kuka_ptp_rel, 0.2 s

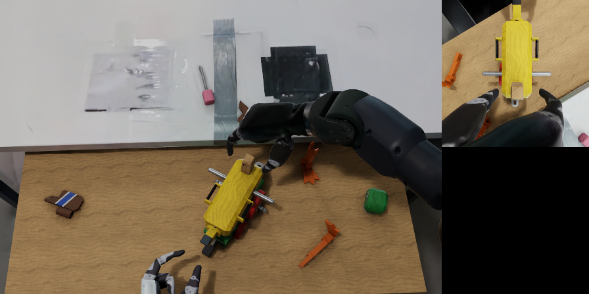R joints -73 -33 77 28 0 -26 26, 474 -57 92, -31 14 -94, 45 90 -2, 61, tips 0 92 173, 1 170 187, -13 98 116, -31 103 119, -51 105 116. L joints 18 6 -40 -16 11 2 50, 294 44 51, 74 -61 28, 64 77 -1, 32, tips 36 90 174, 37 140 184, 37 94 119, 53 96 115, 70 102 112. Camera 126 -17 905, 42 2 -91, 4 -100 0

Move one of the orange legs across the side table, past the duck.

R: PTP_REL {A1 -0.03, A2 -0.18, A3 -0.24, A4 0.04, A5 -0.01, A6 -0.25, A7 0.35}
R: GRIP(66.6)
L: GRIP(38.2)
